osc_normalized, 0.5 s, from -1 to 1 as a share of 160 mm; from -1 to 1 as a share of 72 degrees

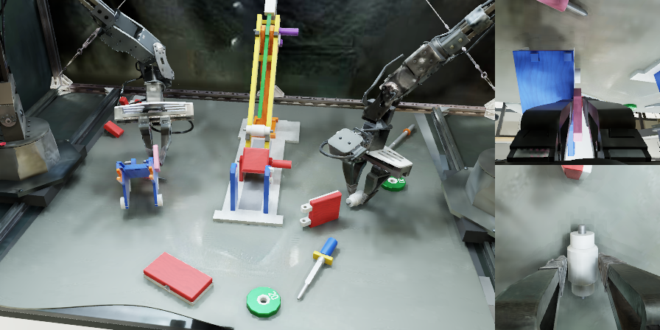R 11 -207 18, -18 19 -96, 70 71 0, 22. L -17 181 84, -68 -18 -71, 26 -97 0, 8. Camera -745 -87 587, 82 11 -56, 13 -99 0

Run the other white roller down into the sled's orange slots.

[0.020, 0.037, 0.171, 0.016, -0.011, 0.005, 1.00, -0.030, 0.030, 0.277, -0.062, -0.056, -0.204, 1.00]
